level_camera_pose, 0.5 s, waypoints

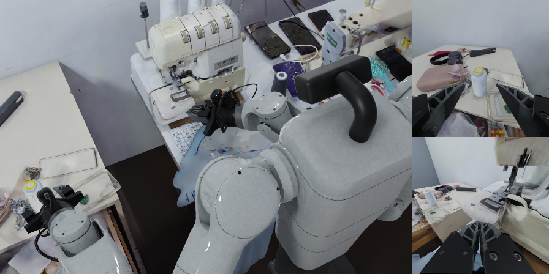R -39 1093 857, -83 41 37, 41 0 91, 0. L -406 1129 616, -55 49 67, 77 0 63, 66. Camera 1178, 0 81 58, 100 0 0
R490773464417541537541500591000 L398782404445549567577500563066

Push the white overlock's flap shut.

R490773465417540538541500591000 L398782404445550567577500563067
